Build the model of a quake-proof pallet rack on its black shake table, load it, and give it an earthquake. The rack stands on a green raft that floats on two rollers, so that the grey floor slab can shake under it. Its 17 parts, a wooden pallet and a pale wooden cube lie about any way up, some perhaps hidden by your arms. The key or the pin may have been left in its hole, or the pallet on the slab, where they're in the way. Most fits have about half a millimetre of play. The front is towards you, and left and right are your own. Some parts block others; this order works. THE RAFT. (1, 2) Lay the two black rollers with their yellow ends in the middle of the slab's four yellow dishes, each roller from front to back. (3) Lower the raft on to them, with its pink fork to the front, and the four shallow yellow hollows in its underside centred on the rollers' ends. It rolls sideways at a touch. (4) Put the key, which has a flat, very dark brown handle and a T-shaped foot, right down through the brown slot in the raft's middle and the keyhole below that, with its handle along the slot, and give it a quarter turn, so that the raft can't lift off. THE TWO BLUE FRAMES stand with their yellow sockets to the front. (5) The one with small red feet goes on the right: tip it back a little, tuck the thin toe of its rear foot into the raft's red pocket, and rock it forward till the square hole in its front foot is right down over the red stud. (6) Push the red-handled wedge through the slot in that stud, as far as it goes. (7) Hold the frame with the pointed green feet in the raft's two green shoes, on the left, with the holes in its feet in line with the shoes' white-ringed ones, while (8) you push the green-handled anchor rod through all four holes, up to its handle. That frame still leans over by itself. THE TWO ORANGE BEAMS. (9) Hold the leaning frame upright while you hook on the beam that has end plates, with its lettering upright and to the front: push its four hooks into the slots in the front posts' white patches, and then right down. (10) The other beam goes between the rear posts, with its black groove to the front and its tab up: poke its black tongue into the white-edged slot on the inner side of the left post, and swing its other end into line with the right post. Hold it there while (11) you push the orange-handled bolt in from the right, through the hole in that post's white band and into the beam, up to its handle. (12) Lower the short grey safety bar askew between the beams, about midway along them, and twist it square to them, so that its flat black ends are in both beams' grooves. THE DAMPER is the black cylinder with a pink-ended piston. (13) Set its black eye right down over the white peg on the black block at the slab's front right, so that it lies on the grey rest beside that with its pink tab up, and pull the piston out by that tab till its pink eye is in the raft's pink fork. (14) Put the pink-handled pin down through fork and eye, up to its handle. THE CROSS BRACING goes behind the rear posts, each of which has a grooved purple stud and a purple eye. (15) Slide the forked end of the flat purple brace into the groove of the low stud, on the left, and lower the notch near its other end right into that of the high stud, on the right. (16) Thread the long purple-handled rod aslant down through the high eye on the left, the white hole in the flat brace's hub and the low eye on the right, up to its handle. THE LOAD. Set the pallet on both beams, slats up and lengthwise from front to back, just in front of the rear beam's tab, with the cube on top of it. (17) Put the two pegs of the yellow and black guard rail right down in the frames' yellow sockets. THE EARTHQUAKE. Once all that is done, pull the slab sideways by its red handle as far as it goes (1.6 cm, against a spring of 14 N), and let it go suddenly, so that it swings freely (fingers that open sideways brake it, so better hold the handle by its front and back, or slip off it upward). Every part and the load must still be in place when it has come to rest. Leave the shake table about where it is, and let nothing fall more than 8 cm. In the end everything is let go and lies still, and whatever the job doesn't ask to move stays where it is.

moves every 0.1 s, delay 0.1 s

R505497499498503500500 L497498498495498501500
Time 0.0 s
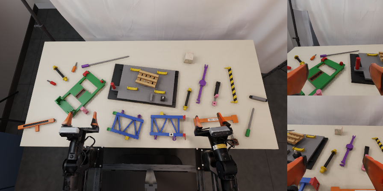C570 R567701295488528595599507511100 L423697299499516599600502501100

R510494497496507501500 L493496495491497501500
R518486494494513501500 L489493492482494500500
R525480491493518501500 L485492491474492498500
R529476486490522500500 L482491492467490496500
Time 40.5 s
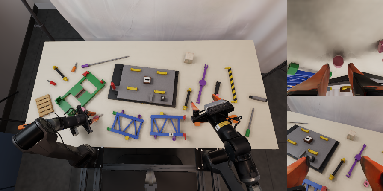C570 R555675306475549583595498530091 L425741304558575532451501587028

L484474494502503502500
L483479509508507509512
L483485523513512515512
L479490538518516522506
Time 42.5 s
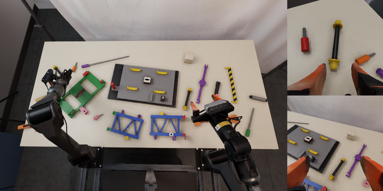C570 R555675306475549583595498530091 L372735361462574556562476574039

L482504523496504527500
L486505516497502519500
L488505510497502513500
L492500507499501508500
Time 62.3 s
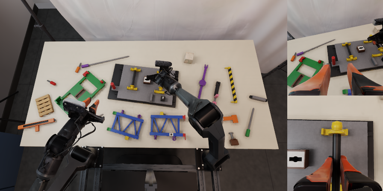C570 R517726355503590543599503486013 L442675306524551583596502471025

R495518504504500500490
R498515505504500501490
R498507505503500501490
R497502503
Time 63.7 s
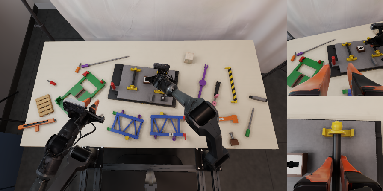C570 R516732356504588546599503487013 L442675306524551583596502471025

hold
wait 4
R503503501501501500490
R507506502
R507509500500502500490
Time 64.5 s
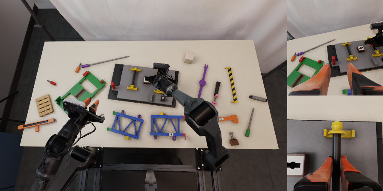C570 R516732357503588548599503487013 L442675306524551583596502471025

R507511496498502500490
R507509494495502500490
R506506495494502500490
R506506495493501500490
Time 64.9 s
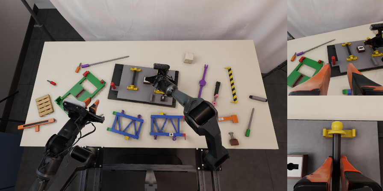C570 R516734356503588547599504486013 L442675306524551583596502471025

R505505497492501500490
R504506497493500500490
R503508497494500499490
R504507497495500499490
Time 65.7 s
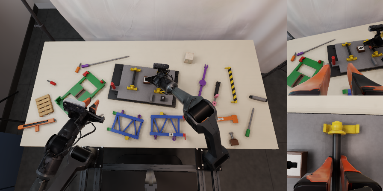C570 R515736356501592540599504487013 L442675306524551583596502471025

R505503498
R505502498
R504502499
R503501499
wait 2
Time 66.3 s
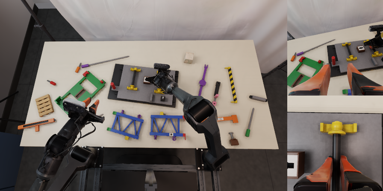C570 R516736355502592539599503485013 L442675306524551583596502471025

hold
R501501500499500500514
R501500500500500500514
R500500500500500500511
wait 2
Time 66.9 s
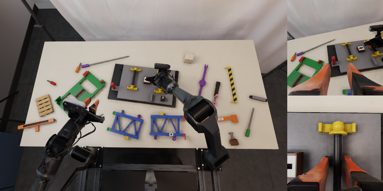C570 R517737355503592538599503485025 L442675306524551583596502471025

hold
hold
hold
hold
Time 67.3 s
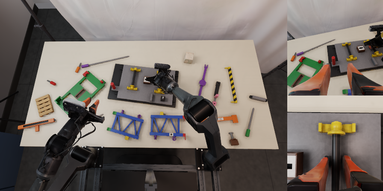C570 R517737355503592538599503485026 L442675306524551583596502471025

hold
hold
hold
hold
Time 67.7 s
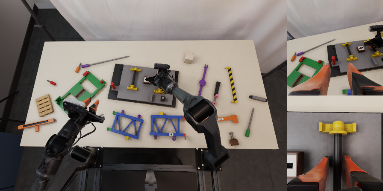C570 R516737355503592538599503485026 L442675306524551583596502471025

hold
hold
hold
hold
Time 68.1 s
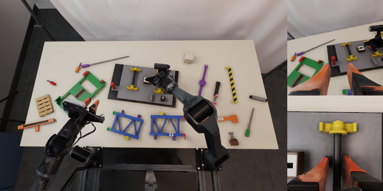C570 R516737355503592538599503485026 L442675306524551583596502471025

hold
hold
hold
R499492495 L495508506498496500540
R498483489500499500500 L491517511495493499540
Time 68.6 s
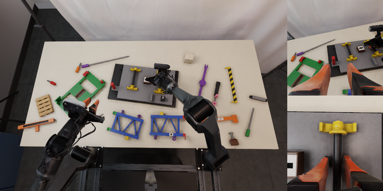C570 R516737355503592538599503485026 L442675306524551583596502471032

R498471484 L483528518490487499540
R499464482 L477537522486482499539
R511462480500497500500 L472545524484478498526
R522463478499495500500 L467549526482475499510
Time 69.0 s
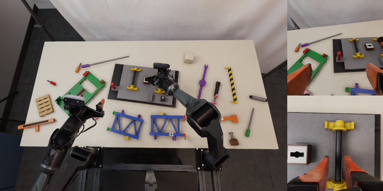C570 R515729352502592540599503486026 L438681310515558580598499482088

R532461473501491501500 L465549527483474498500
R537457471504489502500 L465546527484473498500
R538456468507487503500 L466547525485473497500
R536457467509486505500 L466548524485473497500
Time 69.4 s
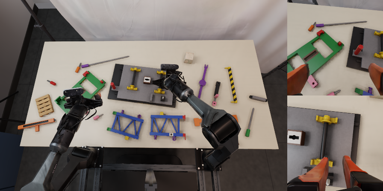C570 R526714342499591541600503496026 L426699319493574566599496515098

R534458465511486505500 L465549523486473497500
R533459464513487505500 L465549522487473497500
R531460463517488505500 L466549521490473496500
R530460463519489505500 L466549520491473497500
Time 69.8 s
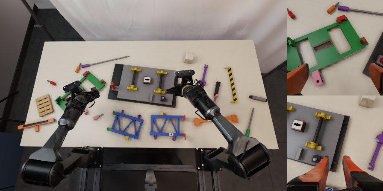C570 R537702331490587548599506510026 L417713325479584549591498541098

R528460464522490504500 L469547518493476497500
R527460465524491503500 L471543516494479498500
R523463468524493502500 L476537514496483498500
R520465471523495502500 L480532511497486498500
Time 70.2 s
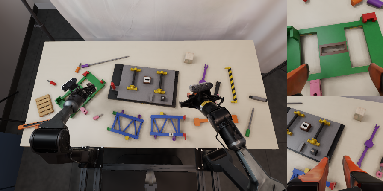C570 R549687317480572567597505524026 L406730332469589533574501567098

R517471476520497501500 L485522508498490499500
R514475480518498501500 L489515505499493501500
R510482486513499500500 L493508502499496501500
R507486491509499500500 L495505500
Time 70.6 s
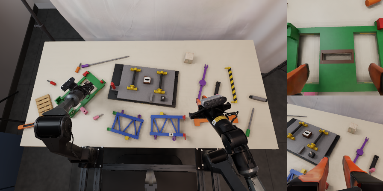C570 R554679309477558578596500528026 L402736335467590528566501575098

R503492496505499500500 L497504498
R501497498 L497504498
L497504498
L497504497
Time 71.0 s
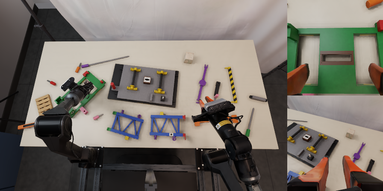C570 R556675306476552582595497529026 L401736336467590528565501576098

L498503498
L499502499
L499501499
hold
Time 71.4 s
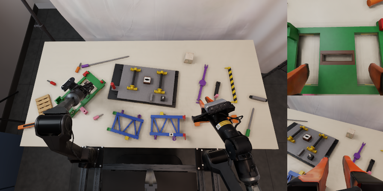C570 R556675306476552582595497530026 L401737335466590527566502575098

hold
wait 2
R500498501
R500498501
hold
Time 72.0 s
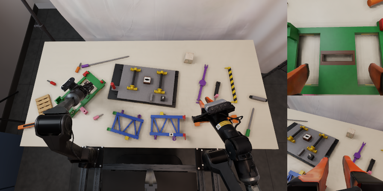C570 R556676306476552582596497529026 L401737335466590527566502576098

hold
L498505502
L495510503
L493514505
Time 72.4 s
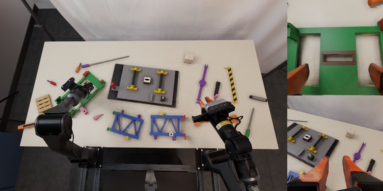C570 R556675306476551582596497529026 L401738335466590526566503575098

L493516506
L494516507
L494515508
L495512508
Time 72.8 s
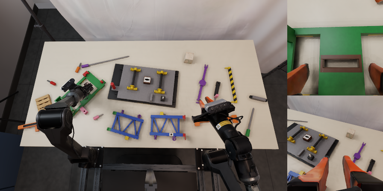C570 R556675306476551582596497529026 L398744336466590526566503575098

L496510507
L498505505
L499502503
L500500503
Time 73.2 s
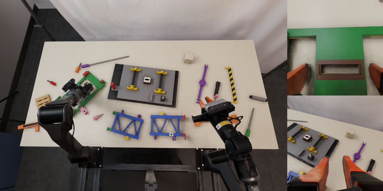C570 R556675306476551582596497529026 L397747338467590526566503575098

L501499502
L501499502501499500460
L501499502501499500460
L500499502501499500460
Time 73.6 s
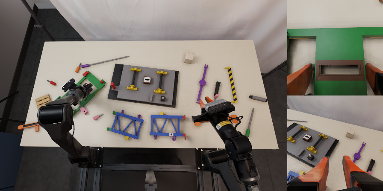C570 R556675306476551582596497529026 L397747338466590527566502575080

L499500501501499500460
L499500501500499500460
L500499501500500500460
hold
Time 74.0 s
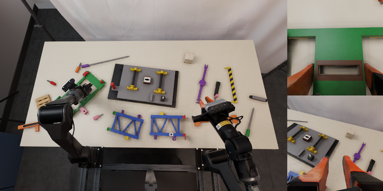C570 R556675306476551582596497529026 L397747338466590527565502576076

hold
hold
hold
L499491500500499501490
L497482499
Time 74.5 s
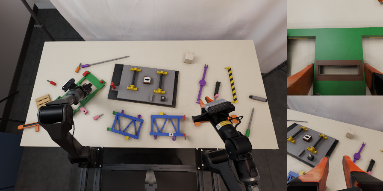C570 R556675306476551582596497529026 L397747338466590527565502576076

L498472499
L499463499
L507453510504502503490
L516446522507504503490
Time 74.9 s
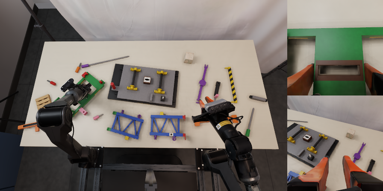C570 R556675306476551582596497529026 L397743336466592522563505577076

L528443531509506502490
L535443533509507501490
L542446531508508500490
L546448527507508500490
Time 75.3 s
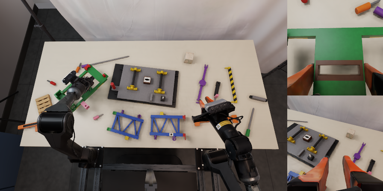C570 R556675306476551582596497529026 L404732342466590526566503575076

L550455523505509499490
L552461521503511499490
L555465519502513499490
L556469518502514499490
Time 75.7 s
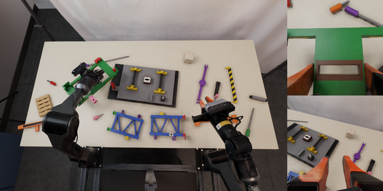C570 R556675306476551582596497529026 L421722349470591528572502569076

L558473516502516499490
L559475514502517499490
L559477513503518499490
L559479512503519499490
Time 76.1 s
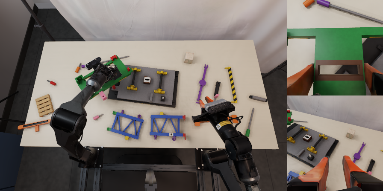C570 R556675306476551582596497529026 L440719352476593529583504556076

L559481511504520499490
L560482511505521499490
L562483511506523498490
L563483512508524497490
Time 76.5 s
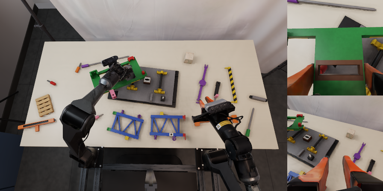C570 R556675306476551582596497529026 L459719353483594531592504538076

L563484511509524497490
L563485511510524497490
L563485510511524497490
L564486509512524497490
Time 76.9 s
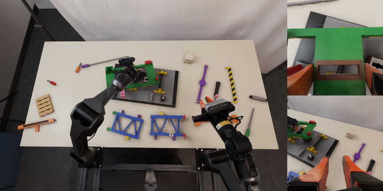C570 R556675306476551582596497529026 L477722354491594534599504514076

L558486509513523497490
L553486510514522497490
L538492509512515497490
L525498509510510496490
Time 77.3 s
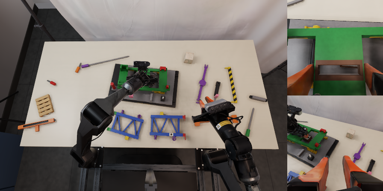C570 R556675306476551582596497529026 L492728353499592539600505492076

L515495512509505495490
L509491515509502494490
L505487513508501496490
L503484511507501497490
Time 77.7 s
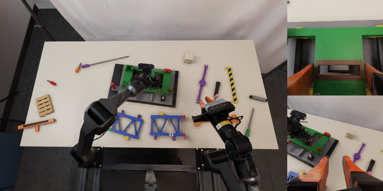C570 R556675306476551582596497529026 L497732354503591542599503487076

L502483509506501498490
L502483508505502498490
L502483508505502498490
L502483508505502498490
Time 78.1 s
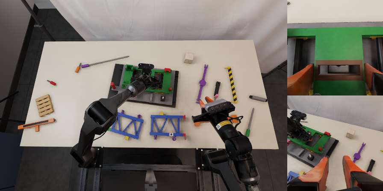C570 R556675306476551582596497529026 L497733354503590543599503488076

L503484507505502498490
L504485506505502498490
L505486505504501497490
L505487503503501497490
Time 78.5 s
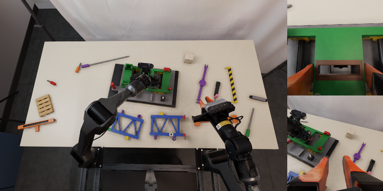C570 R556675306476551582596497529026 L496732355503589545599503487076

L504490502502500498490
L503494501
L502498501
L502499500
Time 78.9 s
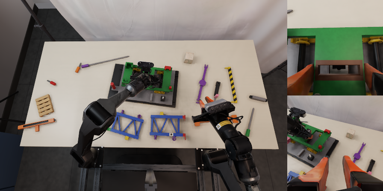C570 R556675306476551582596497529026 L497729356505588546599502486076

hold
L500504501
L498509503499499500490
L499512502
L501515500498500500490
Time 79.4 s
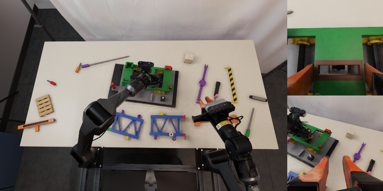C570 R556675306476551582596497529026 L497729356505588547599502486076

L501513500
L500510500
L500508500
L500506500
